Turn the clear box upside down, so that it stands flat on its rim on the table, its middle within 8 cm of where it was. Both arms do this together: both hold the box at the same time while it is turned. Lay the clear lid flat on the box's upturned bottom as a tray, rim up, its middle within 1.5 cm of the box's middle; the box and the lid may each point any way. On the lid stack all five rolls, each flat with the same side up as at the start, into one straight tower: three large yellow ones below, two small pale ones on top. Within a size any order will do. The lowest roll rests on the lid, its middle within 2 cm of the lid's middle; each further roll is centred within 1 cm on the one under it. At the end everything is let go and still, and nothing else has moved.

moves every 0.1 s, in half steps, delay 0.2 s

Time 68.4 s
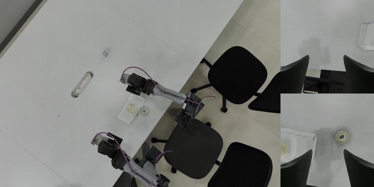C584 R492840302453586519536499593069 L456822207458587524548499588075

R517584521496500495500
R509556505
R503522496
R498506496
hold
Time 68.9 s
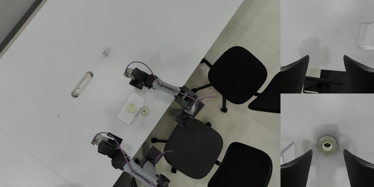C584 R496857311455587520539499592069 L456822207458587524548499588075

hold
R501512497
R499522498
R503528496
R505522496
R503518496
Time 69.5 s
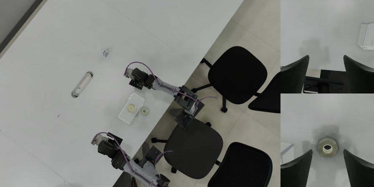C584 R496859312454586520538499592069 L456822207458587524548499588075

R499516498
R501518497
R503522496
R503520496
R503512496
